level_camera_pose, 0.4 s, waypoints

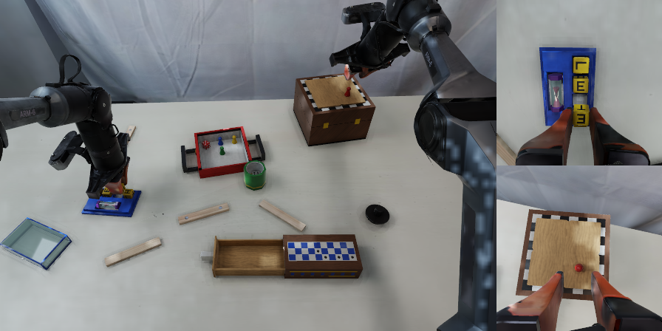R 233 408 659, -10 87 48, 98 0 21, 26. L -297 548 455, -7 100 1, 12 0 99, 17. Camera 592, -2 73 68, 100 3 0
R558602415490587548598500521026 L426637364493600501512500599017

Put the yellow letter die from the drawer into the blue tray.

L424638363492600500510501599000
